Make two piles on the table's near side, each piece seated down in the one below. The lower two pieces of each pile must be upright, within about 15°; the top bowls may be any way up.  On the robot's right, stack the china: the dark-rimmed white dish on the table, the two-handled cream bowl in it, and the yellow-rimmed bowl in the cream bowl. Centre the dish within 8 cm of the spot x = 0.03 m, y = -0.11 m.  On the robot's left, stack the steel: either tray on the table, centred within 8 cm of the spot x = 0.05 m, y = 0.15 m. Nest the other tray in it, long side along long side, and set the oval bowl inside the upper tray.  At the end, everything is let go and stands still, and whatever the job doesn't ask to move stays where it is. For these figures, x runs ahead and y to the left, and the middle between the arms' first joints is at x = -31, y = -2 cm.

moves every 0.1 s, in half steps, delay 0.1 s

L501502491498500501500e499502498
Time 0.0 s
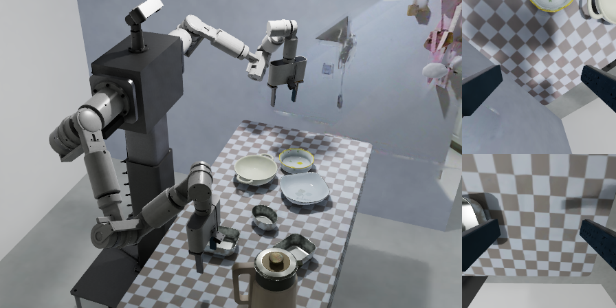C535 R485796534502600499464500407094e433757523 L559773734495600501412496453094e540738776

R502502506 L509512462488498502500e498508490
R502502506 L517522430481492505500e499514479
L526530403473488508500e497518469
L536536380467486510500e496522461
L547540367463484509500e493526453
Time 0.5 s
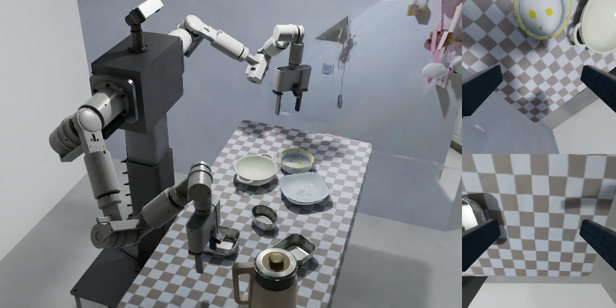C535 R485796534502600499464500407094e432757523 L563778718490598486416484448094e539740772

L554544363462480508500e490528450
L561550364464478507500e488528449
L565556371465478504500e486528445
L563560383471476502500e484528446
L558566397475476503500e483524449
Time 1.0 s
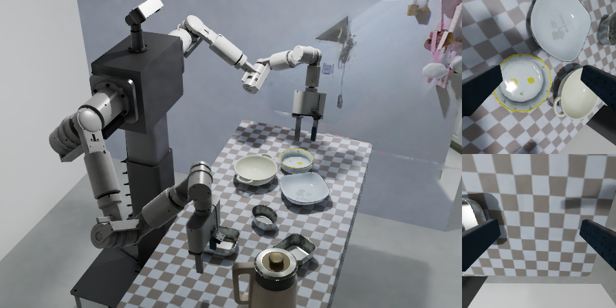C535 R485796534502600499464500407094e432757523 L579791684490588453429461441094e537746759

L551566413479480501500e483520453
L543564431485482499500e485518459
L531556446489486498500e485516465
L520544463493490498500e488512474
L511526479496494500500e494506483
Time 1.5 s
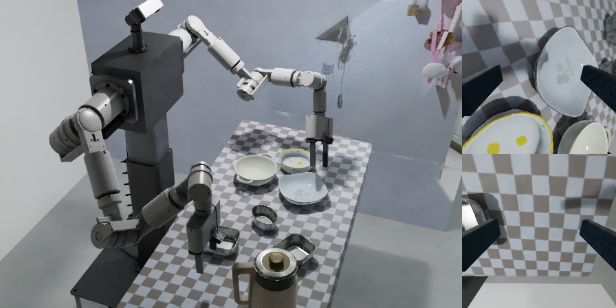C535 R485796534502600499464500407094e433757523 L590806666499580440440451437094e533751749

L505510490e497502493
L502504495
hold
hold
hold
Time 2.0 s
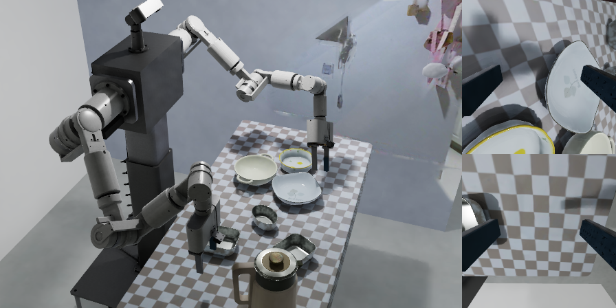C535 R485796534502600499464500407094e433757523 L591809664500579439442450436094e532752747

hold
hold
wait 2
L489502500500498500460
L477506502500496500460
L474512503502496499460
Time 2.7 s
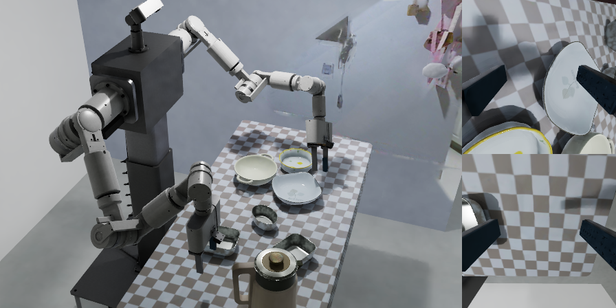C535 R485796534502600499464500407094e433757523 L589809663501578438442450436077e531754748

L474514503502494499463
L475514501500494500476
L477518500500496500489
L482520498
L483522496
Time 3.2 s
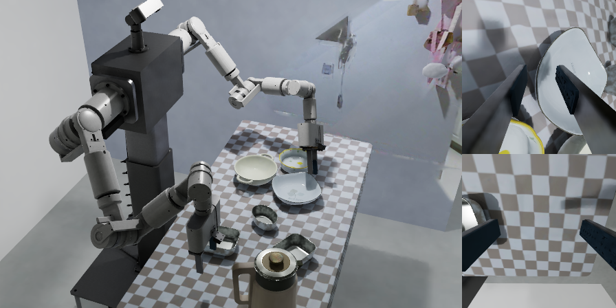C535 R485796534502600499464500407094e433757523 L583813663503579439444451433033e525763750

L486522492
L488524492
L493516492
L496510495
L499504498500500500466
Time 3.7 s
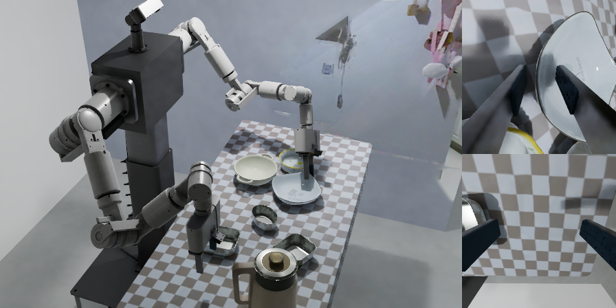C535 R485796534502600499464500407094e433757523 L580817662504579439444451433033e523766750

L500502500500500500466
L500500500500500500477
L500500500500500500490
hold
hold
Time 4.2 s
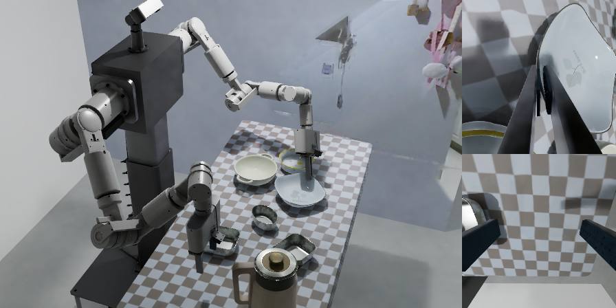C535 R485796534502600499464500407094e433757523 L580817661504578438444450434004e523765749

hold
L508464493
L518428485
L494408479500508500497
L464396473498514501497
L439406467498524501497
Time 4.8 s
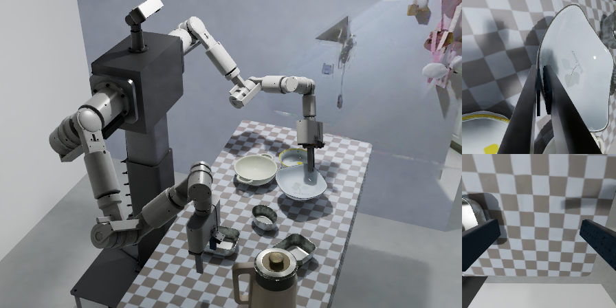C535 R485796534502600499464500407094e433757523 L580804659501580440442451435004e527759747

L427418463499532498497
L421426459499536498497
L416432457498536501497
L450460474498520501497
L486488490
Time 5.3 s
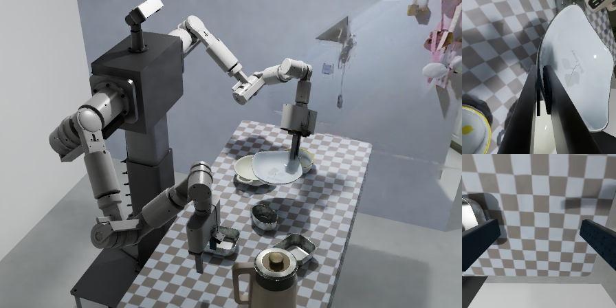C535 R485796534502600499464500407094e433757523 L560785650484579441426451454004e531752740

hold
hold
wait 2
L477516483502508499497e495504491
L411560445503528501497e480516469
L338600415503548501497e460532449
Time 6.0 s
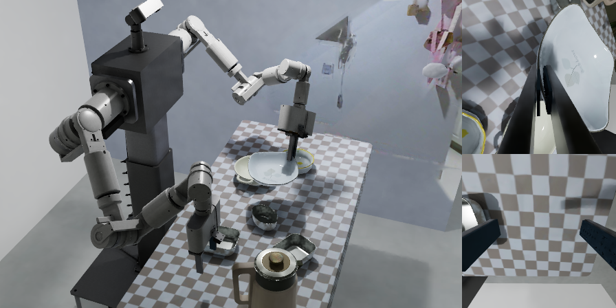C535 R485796534502600499464500407094e433757523 L555787646481580443423452458004e529752737

L295612408501556502497e447538439
L303596424499552503497e449532442
L366560454496534501497e464520460
L446522482498512501497e484508485
L490504495
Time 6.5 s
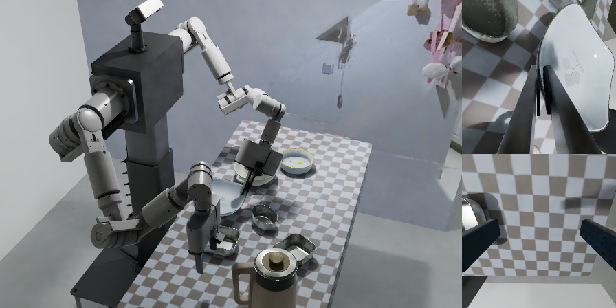C535 R485796534502600499464500407094e433757523 L514810628459579455413451492004e519759726

hold
hold
hold
L500510500
L500520500
L500522500
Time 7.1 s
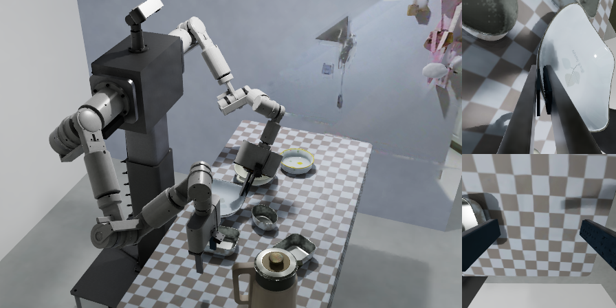C535 R485796534502600499464500407094e433757523 L514811629460580455413451491004e519759726

L500522500e512494510
L498520501e517490511
L502516499
L500512500
L500506500
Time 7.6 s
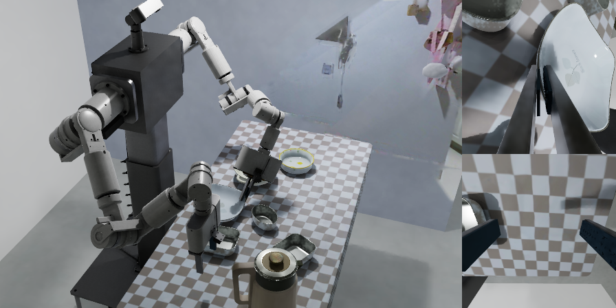C535 R485796534502600499464500407094e433757523 L514816628460579455413451491004e520759727

L500502500500502500519
L500502500500502500519
L500498500500500500514
L501496502
L522462502e525470504
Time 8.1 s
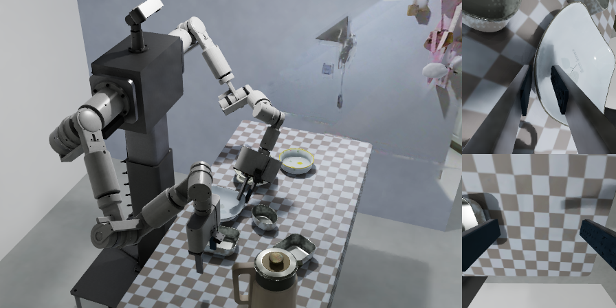C535 R485796534502600499464500407094e433757523 L514816628459579455413451492022e521758727

L542426504e540446500
L546406521499500498512
L535402538499502498512
L521444527499502498505
L507486506
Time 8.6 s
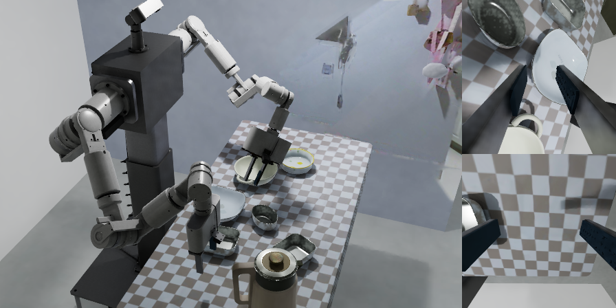C535 R485796534502600499464500407094e433757523 L522797632459579454413451493034e529749730

hold
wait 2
L516506515501502497500e503500509
L553520555502504495500e513502534
L588534604502506495500e521508563
L608538637502508493500e522508583
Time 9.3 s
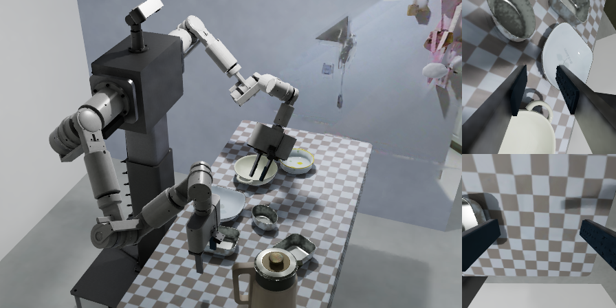C535 R485796534502600499464500407094e433757523 L529799641460580456412453495034e531748735

L604534647502508493500e521504586
L583524631500506496500e515502575
L551512586499504498500e508500550
L519504534e503500520
L502500506
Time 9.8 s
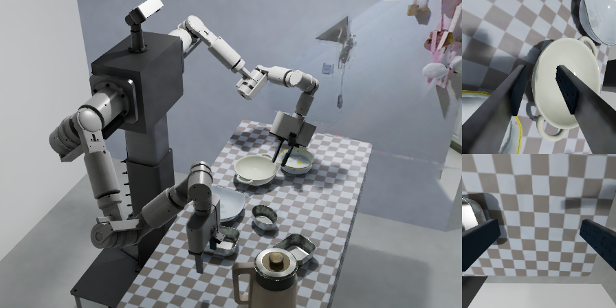C535 R485796534502600499464500407094e433757523 L550805671461582459410457500034e535749752

hold
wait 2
L496512500
L493522498
L494516500
L494516500
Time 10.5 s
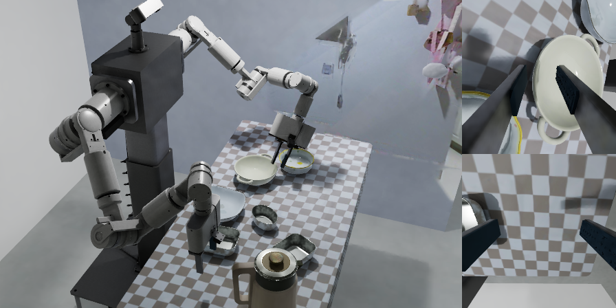C535 R485796534502600499464500407094e433757523 L549807671461582458410457500034e534751752

L491522499
L489526500
L487526500
L487528500
L487528500
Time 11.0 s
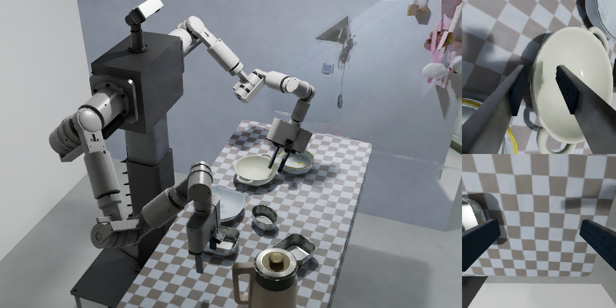C535 R485796534502600499464500407094e433757523 L546814670460582458410457501034e532754753

L492518501
L496510500
L498506501500500500466
L498502501500500500466
L500500500500500500476
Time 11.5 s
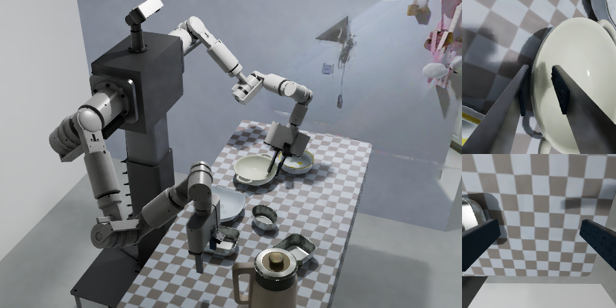C535 R485796534502600499464500407094e433757523 L545817670461582458410457500017e531756753

L500500500500500500490
L500500500500500500493
L500500500500500500493
L500500500500500500493
L500464500
L500428500
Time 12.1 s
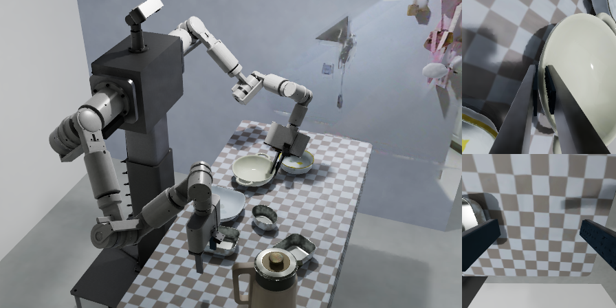C535 R485796534502600499464500407094e433757523 L545816670461582459410457501008e531756753

L488406479
L473400463499498498493
L461408446499496498493
L452420435
L469456458
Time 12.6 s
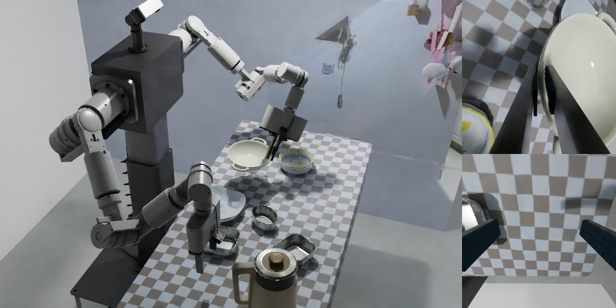C535 R485796534502600499464500407094e433757523 L539793662462583458409458498008e534750750

L491486488
hold
hold
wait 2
L488510479501498502493e494504485
L456532427503494503493e479514448
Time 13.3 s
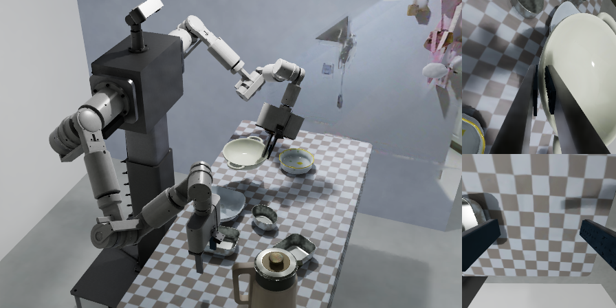C535 R485796534502600499464500407094e433757523 L536790658462583458409458498008e533749744

L411550371503492501493e458522411
L385546344500492500492e444524395
L386530359497494499492e443516404
L420514406e459508436
L466504461e482502475
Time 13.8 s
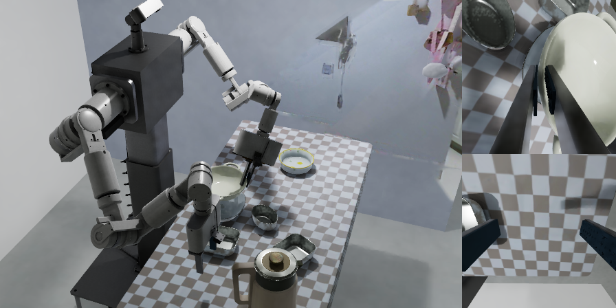C535 R485796534502600499464500407094e433757523 L511799625464583456410457492008e524753725

L493500492
hold
hold
hold
hold
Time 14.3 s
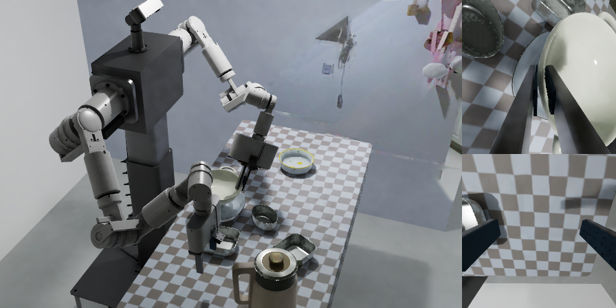C535 R485796534502600499464500407094e433757523 L511800624465583456410458492008e522753722

L499510498
L500520500
L501524502
L500524500
L500524500
L500524500
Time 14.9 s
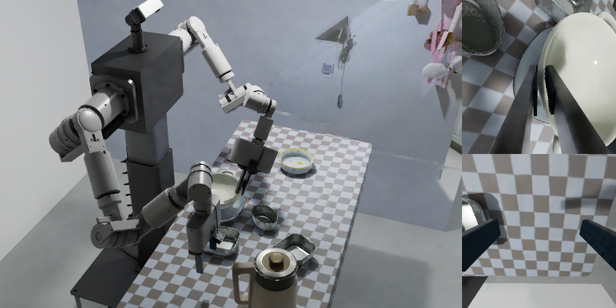C535 R485796534502600499464500407094e433757523 L511805624465583456410458492008e521755723

L500524500
L500524500
L500524500
L500524500
L500520500
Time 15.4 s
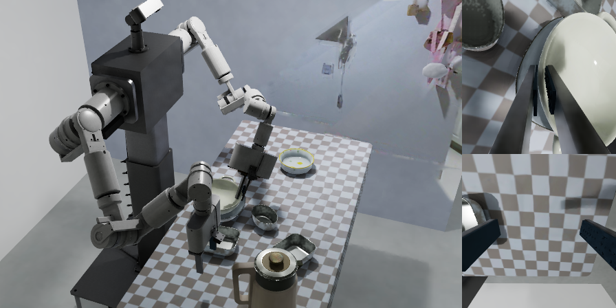C535 R485796534502600499464500407094e433757523 L511812624465583456410458492008e519757723

L500516500
L501512502
L500508500
L497504499497500499514
L496502500497500499511
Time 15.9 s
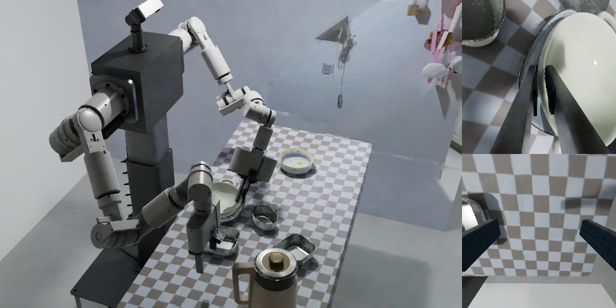C535 R485796534502600499464500407094e433757523 L511815624465583456410458492009e519758723

L498498501500500500508
L501496502
L518460502
L536424504
L541404519502496499515
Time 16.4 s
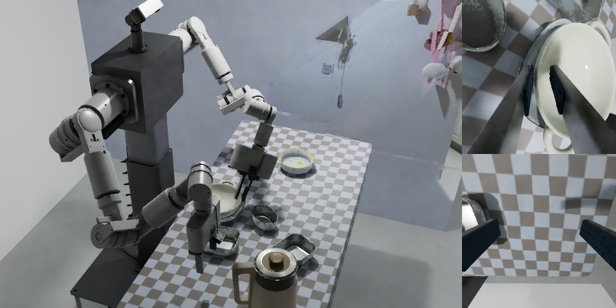C535 R485796534502600499464500407094e433757523 L512809624465582455410457492019e520756724

L539400535504490499515
L547412551506484498507
L556422560506480498500e549460550
L535458538504488499500e532472535
L513490512
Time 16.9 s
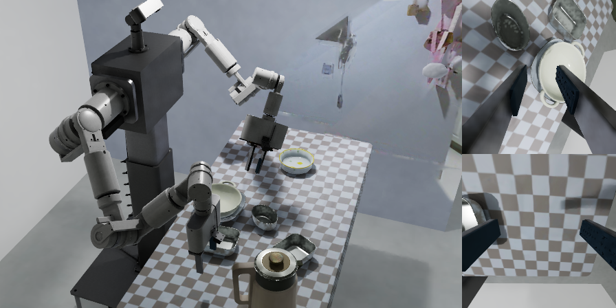C535 R485796534502600499464500407094e433757523 L524786634471584454412458479033e530747730

hold
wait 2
L533514520502494499500e506502517
L613548580507482502500e519510563
L699584663513466501500e529514617
L736596734515454501500e527510654
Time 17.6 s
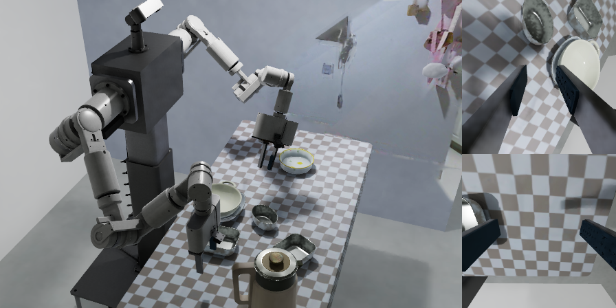C535 R485796534502600499464500407094e433757523 L540792647475585454414459470033e533747740

L638556653511472500500e515504597
L618544663509474501500e506496590
L635542708508470499500e503492612
L604532681510472498500e499490594
L534508568504490499500e499496537
